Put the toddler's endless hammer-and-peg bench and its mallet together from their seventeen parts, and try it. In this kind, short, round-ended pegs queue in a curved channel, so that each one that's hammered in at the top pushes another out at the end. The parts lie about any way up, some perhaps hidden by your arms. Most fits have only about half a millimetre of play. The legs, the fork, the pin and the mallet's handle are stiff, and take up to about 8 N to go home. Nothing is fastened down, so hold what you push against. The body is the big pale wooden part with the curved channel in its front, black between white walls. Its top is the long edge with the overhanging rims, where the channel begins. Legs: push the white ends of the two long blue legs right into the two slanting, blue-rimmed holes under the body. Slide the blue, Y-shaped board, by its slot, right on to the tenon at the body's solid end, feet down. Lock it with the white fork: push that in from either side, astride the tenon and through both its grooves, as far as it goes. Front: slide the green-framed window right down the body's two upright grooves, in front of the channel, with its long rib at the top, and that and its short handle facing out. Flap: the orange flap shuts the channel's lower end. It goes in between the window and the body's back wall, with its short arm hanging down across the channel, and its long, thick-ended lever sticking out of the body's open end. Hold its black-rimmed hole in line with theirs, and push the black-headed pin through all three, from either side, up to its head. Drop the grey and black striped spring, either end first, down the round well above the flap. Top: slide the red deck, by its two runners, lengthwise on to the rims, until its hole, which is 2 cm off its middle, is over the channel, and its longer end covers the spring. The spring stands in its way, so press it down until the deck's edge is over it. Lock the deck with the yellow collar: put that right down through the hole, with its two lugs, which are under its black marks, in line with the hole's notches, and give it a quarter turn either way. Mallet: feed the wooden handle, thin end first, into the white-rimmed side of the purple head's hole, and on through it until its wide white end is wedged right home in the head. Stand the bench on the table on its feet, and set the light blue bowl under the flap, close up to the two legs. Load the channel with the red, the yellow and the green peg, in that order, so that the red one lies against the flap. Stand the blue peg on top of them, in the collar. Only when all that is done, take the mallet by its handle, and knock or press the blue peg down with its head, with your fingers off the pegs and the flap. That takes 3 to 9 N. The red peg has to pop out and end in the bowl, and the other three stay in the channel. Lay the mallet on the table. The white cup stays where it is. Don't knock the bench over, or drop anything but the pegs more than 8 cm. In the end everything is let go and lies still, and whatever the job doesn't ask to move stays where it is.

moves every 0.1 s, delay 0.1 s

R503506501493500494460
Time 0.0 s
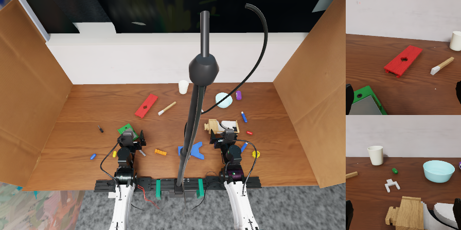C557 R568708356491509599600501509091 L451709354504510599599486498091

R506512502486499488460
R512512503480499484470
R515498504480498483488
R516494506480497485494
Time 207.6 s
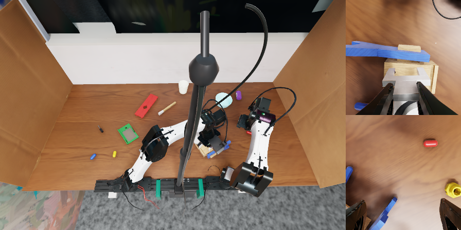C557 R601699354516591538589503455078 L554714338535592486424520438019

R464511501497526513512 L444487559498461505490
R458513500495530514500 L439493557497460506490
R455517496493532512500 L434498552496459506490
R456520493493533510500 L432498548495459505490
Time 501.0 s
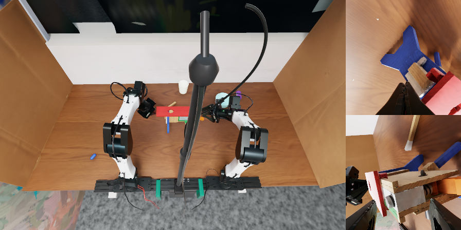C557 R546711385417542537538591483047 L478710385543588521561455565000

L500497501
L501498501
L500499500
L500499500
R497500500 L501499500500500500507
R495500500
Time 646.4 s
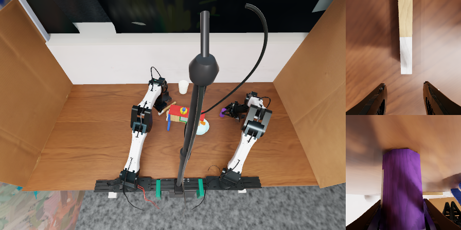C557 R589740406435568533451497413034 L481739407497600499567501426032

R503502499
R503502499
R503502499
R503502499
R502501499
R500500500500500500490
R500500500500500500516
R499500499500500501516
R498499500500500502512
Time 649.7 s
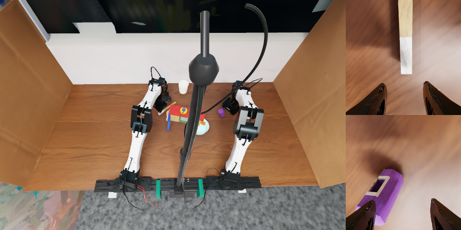C557 R595734401504599517575508434049 L481739407497600499567501426032

R489484506504475483500
R489496507504484490509
R489508507504491497509
R490506505502495501505
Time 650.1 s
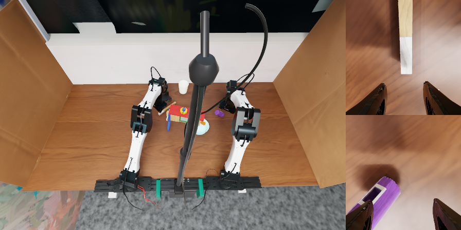C557 R594735404515597521586498449057 L481739407497600499567501426032

R489501502501497502500
R489498503501497502500
R489498503501497503500
R488498503502497503500
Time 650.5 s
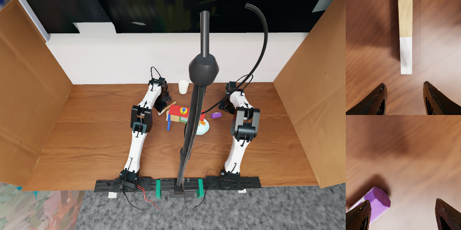C557 R594735404516596521586497449058 L481739407497600499567501426032

R488498503502497503500
R489498502501497503500
R492497502501498503500
R495497502
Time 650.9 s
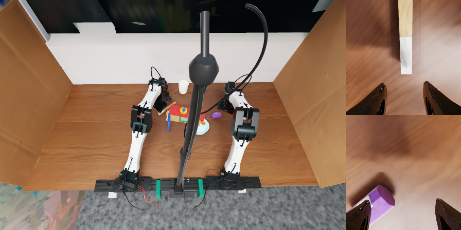C557 R592736404514597522587498451058 L481739407497600499567501426032

R497496501
R499497501
R500496501
R500496501
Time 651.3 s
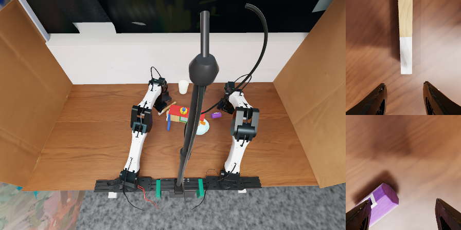C557 R591736404512597522587500451058 L481739407497600499567501426032

R500497501
R501497501
R500497501
R500497501
R501497501
R501497501
R501497501
R501498501
hold
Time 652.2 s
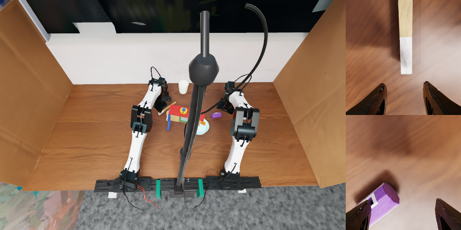C557 R591735404512597522587500452058 L481739407497600499567501426032

hold
R493497509507494505530 L504498506503499491500
R484495517513487511530 L509495512507497481500
R480492520519481513514 L506492513511496474500
R478495516521477513500 L500488510512496471500
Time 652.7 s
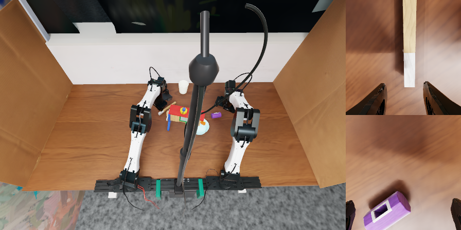C557 R587731411504592538591512461087 L483739413511599510569499427032

R484501507521476508500 L495488504513498471500
R490505499522477504500 L495491499513500472500
R494511485520479498500 L495497490513502474500
R496516476518481494500 L494500485513503476500
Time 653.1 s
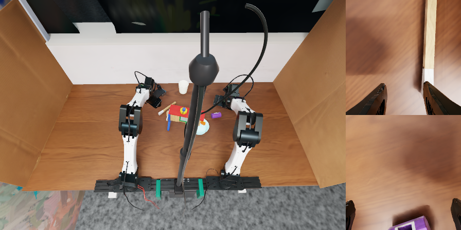C557 R584728416490575565597523488087 L479735418537587533571496430032

R496520466516483490500 L493503477513504478500
R497523460515485488500 L493504472513505479500
R496524453514487487500 L493506464513506481500
R495524451513488487500 L493507459513506483500
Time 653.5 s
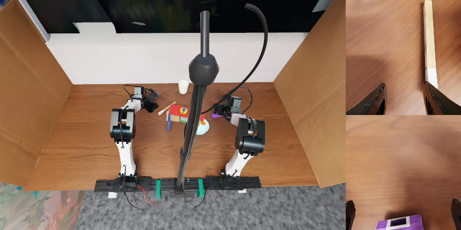C557 R582730407487558580599511508087 L475735414554568550569498428032

R495525455510491489500 L494511458510505486500
R495527461507494492500 L495513460508504489500
R495530481502497496500 L505521475504503493500
R495533497497498500500 L513527488501503496500
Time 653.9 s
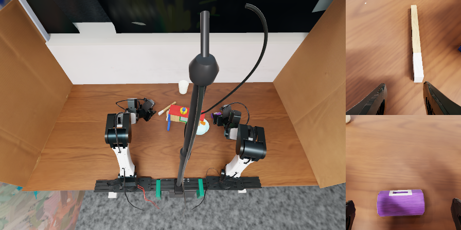C557 R581733397487546588599498516087 L473737405562553558567503426032

R497530501495499502500 L512523494498502497500
R499525499495500502500 L509528490493501498500
R499511500 L505524489492500498500
R499511500 L503521489493500499500
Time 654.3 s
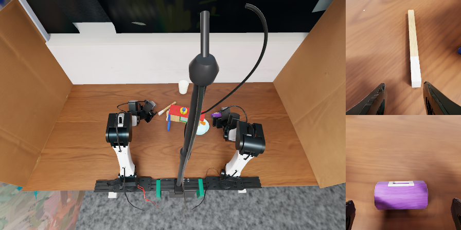C557 R581737398487548587599499516087 L475738406563550559566505425032

R499512499497500502500 L503521490494500499500
R499512499497500502500 L503521490494501499500
R499509499 L503519491494500499500
R499505500 L502511494496500499500
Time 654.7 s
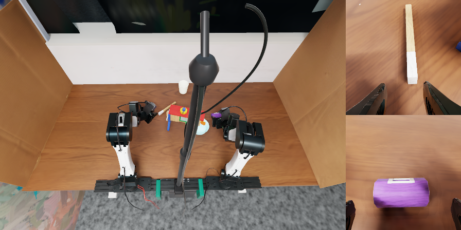C557 R581740397486550586599499516087 L476742404563552557566501425032

L501504497
hold
hold
hold
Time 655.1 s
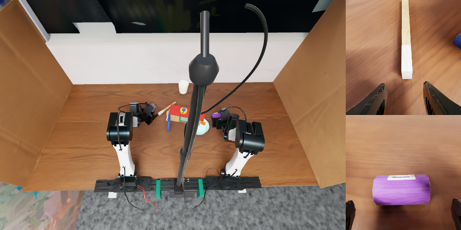C557 R581741397486550585599500516087 L476743403564553556567500425032

hold
R498505507
R498510514500499499500
R497516517
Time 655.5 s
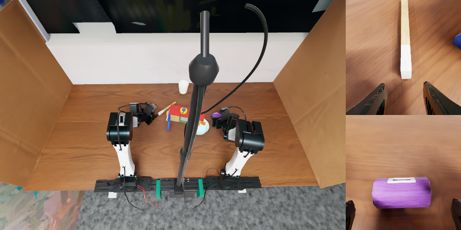C557 R580742399485550586599501517087 L476743403564553556566500425032

R497516517
R498515515
R500513513
R502509507
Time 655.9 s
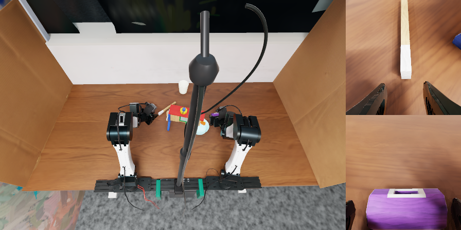C557 R578747405483550585598501519087 L476743403564553556566500425032

R503505503
R503501501
R503501501
R503501500
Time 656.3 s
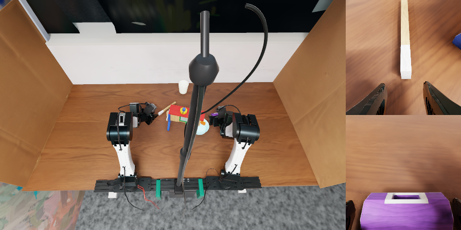C557 R578748406483550585598501519087 L476743403564553556566500425032

R502501500
R502501500
hold
hold
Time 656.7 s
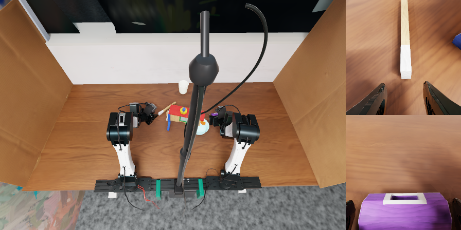C557 R579748406485550585598500518087 L476743403564553556566500425032

hold
R500501499499500500462
R500501499499500501462
R500500499499500501482
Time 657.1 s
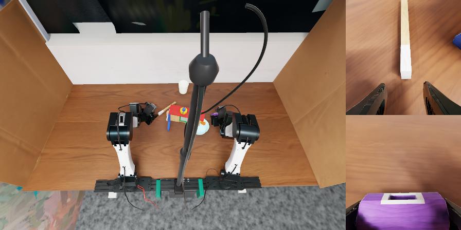C557 R579748406486550585599500517064 L476743403564553556566500425032

R500500500500500500486
R500500499500500500486
R500500499500500500486
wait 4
L506504504499500501500
L511509508498500502500
L514512512
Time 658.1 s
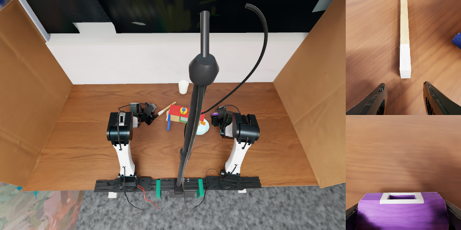C557 R579748406486550585599500517064 L477745403564554555566498425032

L513508518
L510504520
L508502520502498501500
L505499516
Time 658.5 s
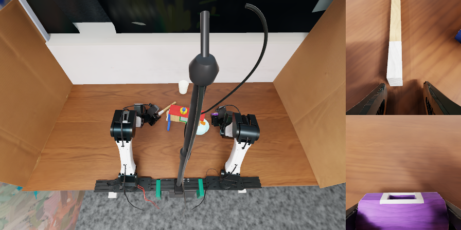C557 R579748406486550585599500517064 L481750405564555553565498424032

L503498512
L501498509
L500497509
L500498509
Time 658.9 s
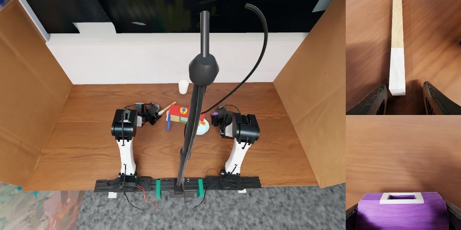C557 R579748406486550585599500517064 L482750406565555553565498424032

L500498509
L500498507
L500498504
L500498502
